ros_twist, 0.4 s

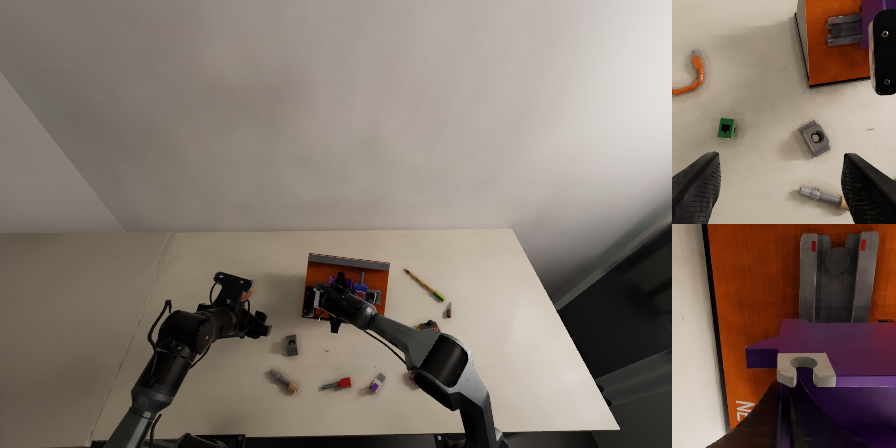R 370 5 106, 44 -6 -89, 89 -13 45, 4. L 251 219 274, 51 -17 -84, -31 -95 1, 70. Camera -52 34 926, 67 -2 -74, -1 -100 2

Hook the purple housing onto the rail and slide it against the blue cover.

right_twist: {linear: {x: -0.001, y: -0.002, z: -0.002}, angular: {x: 0.00, y: 0.00, z: 0.00}}
right_gripper: {position: 0.000}
left_twist: {linear: {x: 0.000, y: 0.000, z: 0.000}, angular: {x: 0.00, y: 0.00, z: 0.00}}
left_gripper: {position: 0.070}
